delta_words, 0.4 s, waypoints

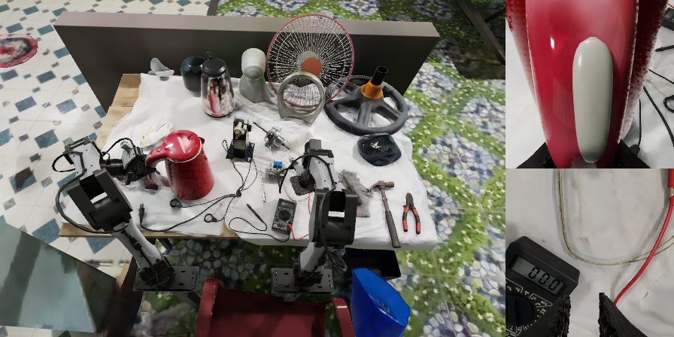R 200 910 483, -8 99 7, 95 5 32, 21. L -335 804 519, 80 48 36, 40 1 -92, 27. Camera 996, 2 84 54, 100 -2 0

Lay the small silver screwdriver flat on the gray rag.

R left 126 down 1 away 26 tipaway 5 cw 12 tipright 2 open 12 L right 1 down 2 near 2 tipnear 1 close 27
